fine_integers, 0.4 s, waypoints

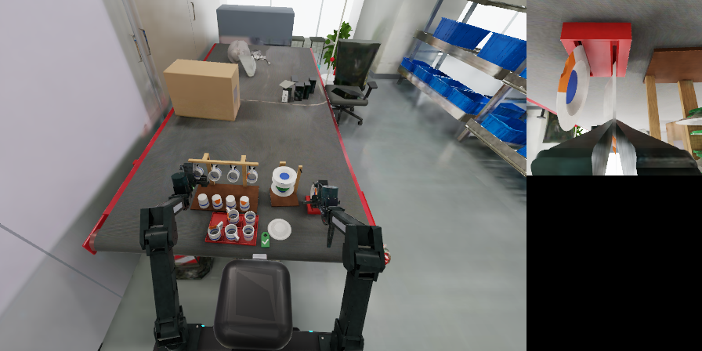R 567 -242 126, 78 4 -62, -6 100 0, 4. L 641 364 159, 95 1 -33, -1 100 -1, 69. Camera -72 11 930, 69 1 -72, 6 -100 3
56696,-24177,12611,-647,22378,274,358,64132,36370,15898,-147,19027,7,6900

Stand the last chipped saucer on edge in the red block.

56701,-24177,12614,-637,22363,274,0,60567,35085,17424,-141,18974,2,7012
